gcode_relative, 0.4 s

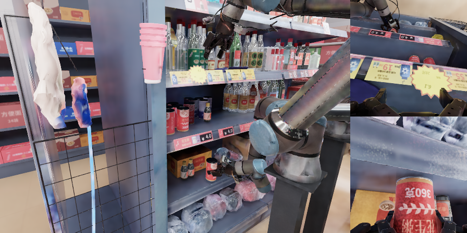R 456 229 68, 89 23 -40, -25 97 0, 65. L 377 362 723, 49 0 -87, -1 100 -1, 88. Camera -201 1040 702, 75 -60 -27, -63 -78 -1

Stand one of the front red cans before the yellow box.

T1 G91 G1 X0.2 Y-0.3 Z-1.9 A0.4 B0.0 C0.0 S87.4
